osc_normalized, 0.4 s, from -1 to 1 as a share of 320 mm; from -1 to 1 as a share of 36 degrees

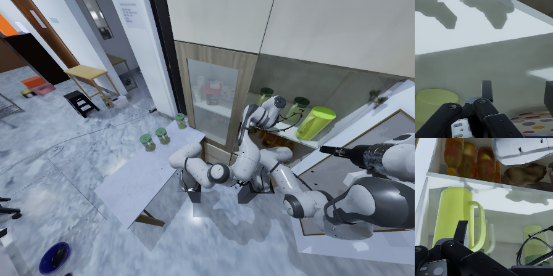R -164 -380 661, 62 -16 -76, 26 97 0, 89. L 308 -221 460, 63 0 -78, 1 100 1, 52. Camera -454 136 1104, 63 2 -78, 2 -100 -1

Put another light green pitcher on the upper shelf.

[0.000, 0.000, 0.000, 0.000, 0.000, 0.000, -1.00, -0.258, 0.269, -0.027, -0.027, 0.165, 0.219, -0.17]
